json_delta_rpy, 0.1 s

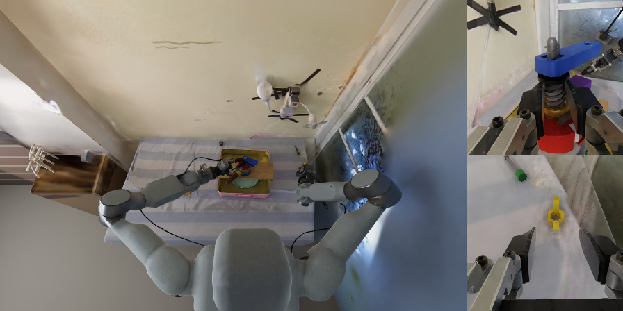R 540 -370 50, 66 -24 -71, -34 -94 0, 43. L 520 -15 213, 42 -89 -17, -90 -43 0, 20. Camera 36 25 1293, 43 1 -90, 0 -100 -1

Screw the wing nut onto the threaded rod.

{"right": {"position": {"x": 0.3, "y": -0.2, "z": -0.8}, "grip": 0.44}, "left": {"grip": 0.04}}
